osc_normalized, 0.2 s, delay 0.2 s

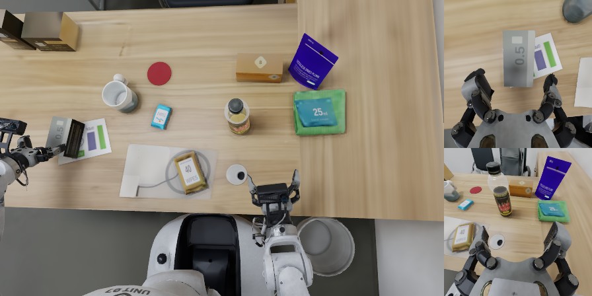R 352 -255 190, 95 11 -30, 12 -99 1, 120. L 440 464 111, 57 -7 -82, -12 -99 0, 108. Camera 305 -200 936, 14 10 -98, 1 -99 -10

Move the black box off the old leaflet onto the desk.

[0.000, 0.000, 0.000, 0.000, 0.000, 0.000, -1.00, 0.056, -0.003, -0.075, 0.004, -0.005, 0.000, -0.82]
